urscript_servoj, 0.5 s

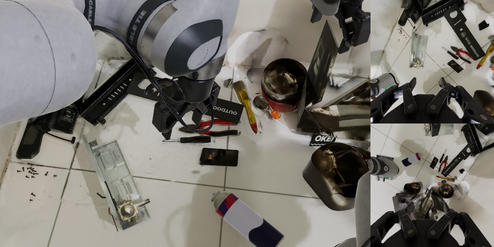R joints -111 55 125 -129 -43 88 -73, 410 -369 377, -3 -2 -100, 98 19 -3, 89. L joints 6 8 -55 -119 9 110 -78, 344 -56 247, -12 19 -97, 39 -89 -23, 76. Camera -79 32 976, 51 -12 -85, -22 -97 0
servoj([-1.9432, 0.9634, 2.1733, -2.2523, -0.7498, 1.5320, -1.2681]) # right
rq_move(0) # right
servoj([0.1109, 0.1470, -0.9569, -2.0803, 0.1578, 1.9275, -1.3529]) # left
rq_move(37) # left

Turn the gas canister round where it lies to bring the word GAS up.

servoj([-1.9424, 0.9681, 2.1725, -2.2128, -0.7484, 1.5371, -1.3185]) # right
servoj([-0.0993, 0.4742, -0.8808, -1.8658, 0.2586, 1.8058, -1.6284]) # left
rq_move(34) # left
